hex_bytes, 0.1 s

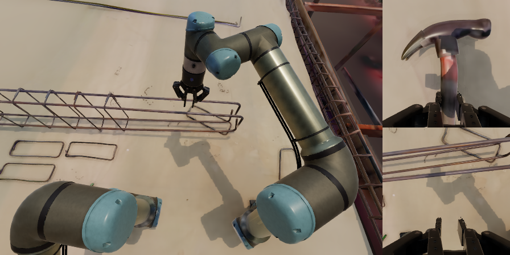R -5 597 457, -10 99 -12, 98 8 -16, 28. L -268 967 -348, 0 100 0, -81 0 58, 24. Camera 1030, 0 86 50, 100 -1 0

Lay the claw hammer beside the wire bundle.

800800800800800800ADA800800800800800800FFE
